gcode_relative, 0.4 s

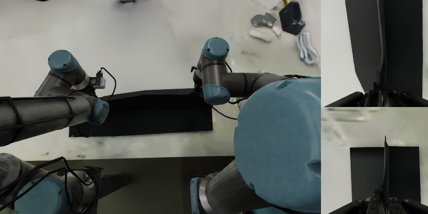R 423 -171 181, -1 0 -100, -100 -3 1, 9. L 392 299 152, -1 1 -100, -100 -3 1, 9. Camera 82 2 948, 32 -1 -95, 1 -100 2

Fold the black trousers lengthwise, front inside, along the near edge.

T1 G91 G1 X12.2 Y0.0 Z-15.5 A0.0 B0.0 C0.0 S0.0
T2 G91 G1 X9.9 Y-0.2 Z-12.6 A0.0 B0.0 C0.0 S0.0
